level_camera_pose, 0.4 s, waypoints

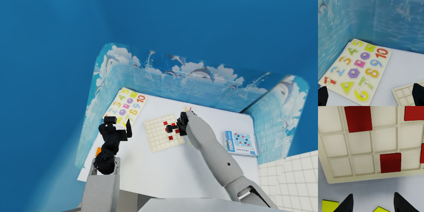R 141 861 310, 0 100 1, -17 -1 98, 43. L -194 619 273, -1 39 92, 100 1 1, 89. Base. Head 0 60. Camera 913, -1 87 50, 100 1 0
R535715328500600501483499598043 L451655318499539592600501501089 B500500500 E500500

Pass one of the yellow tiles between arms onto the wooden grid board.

R552721314502600498499502600044
